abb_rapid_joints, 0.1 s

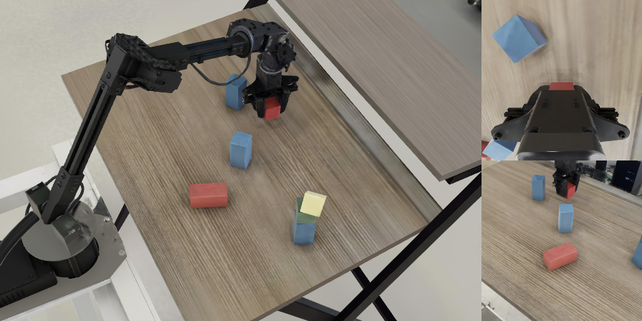R joints 14 38 -18 1 70 -71, 410 110 41, -1 0 -100, 100 -10 -1, 28. Camera -14 -598 870, 30 57 -76, 89 -45 1
MoveAbsJ [14.4,38.0,-17.5,1.0,70.3,-70.8], vmax, fine, tool0;
g_MoveTo 28.2;

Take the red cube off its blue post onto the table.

MoveAbsJ [14.1,38.6,-16.4,1.0,68.6,-72.1], vmax, fine, tool0;
g_MoveTo 0.0;
